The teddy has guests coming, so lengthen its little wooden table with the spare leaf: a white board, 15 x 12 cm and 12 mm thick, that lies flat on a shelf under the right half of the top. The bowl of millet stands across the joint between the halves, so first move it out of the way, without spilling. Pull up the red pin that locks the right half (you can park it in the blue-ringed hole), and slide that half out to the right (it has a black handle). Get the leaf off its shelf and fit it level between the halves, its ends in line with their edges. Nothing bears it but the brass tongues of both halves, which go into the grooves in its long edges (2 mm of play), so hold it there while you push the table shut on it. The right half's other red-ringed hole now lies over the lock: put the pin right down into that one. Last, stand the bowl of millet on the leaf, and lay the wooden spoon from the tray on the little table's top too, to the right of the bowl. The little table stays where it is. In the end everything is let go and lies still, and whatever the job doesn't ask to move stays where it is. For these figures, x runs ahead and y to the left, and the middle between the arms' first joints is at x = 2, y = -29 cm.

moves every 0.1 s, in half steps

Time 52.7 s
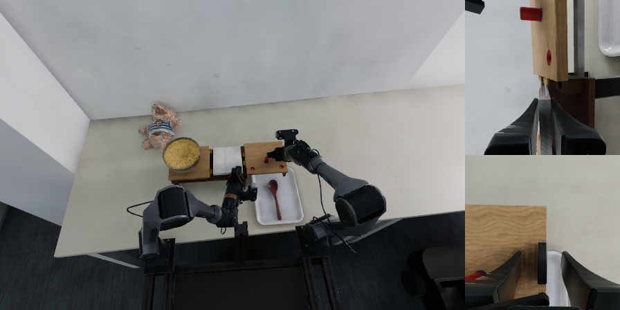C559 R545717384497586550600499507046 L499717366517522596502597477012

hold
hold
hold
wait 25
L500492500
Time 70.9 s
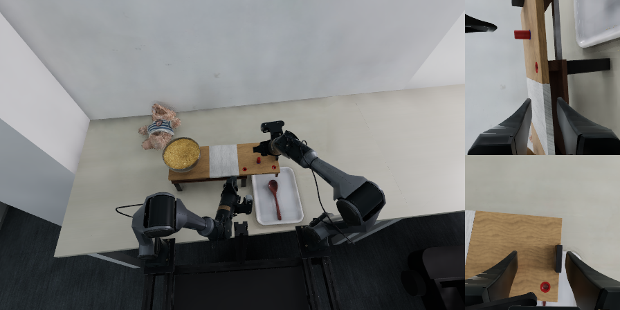C559 R529704381492587548599500516056 L493717352518530594499595470029

R454510446483462494495 L459504487478498495500
R456512449483464492493 L441494507471498487500
R461512453483468492500 L428490516466500482500
R480512467487480492500 L441498509472500485500
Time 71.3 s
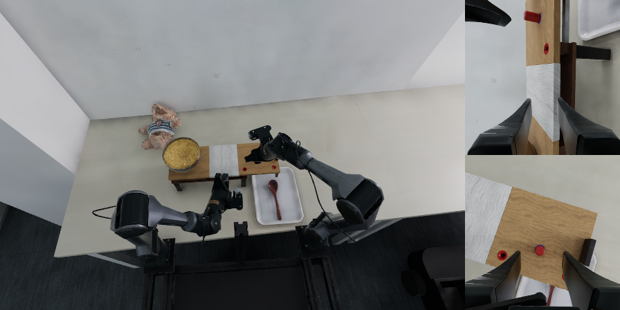C559 R519705374484591539593501537048 L485712354520539590509591459029

R496512479491490493500 L439498501472506481500
R507510489493496495500 L436494493471508476500
R513508491494498495500 L451498490476508481500
R512526501494500495500 L454494483478512477500
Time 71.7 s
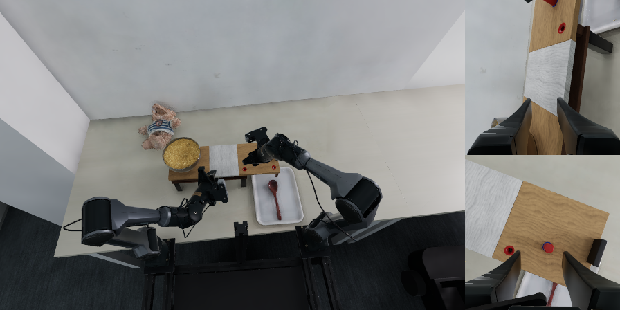C559 R517706372483591537591501541048 L475708355527545585521583449029

R513544512494502495500 L448486476479516471500
R510560517496502496500 L446476466482518464500
R512568519496504496500 L453472454484520462500
R514556516496504496500 L468468450488520460500
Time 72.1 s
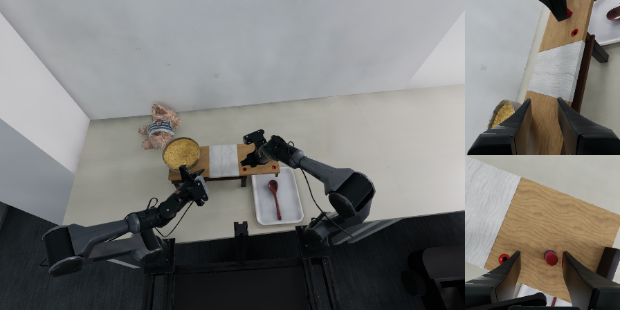C559 R515714375483592536591501542048 L465701352543541580537573443029

R517542512496504496500 L478462449490520461500
R519526506 L487456458486516460500
R522518503 L494450469483512460500
R524512501498504496484 L497456488472504463500
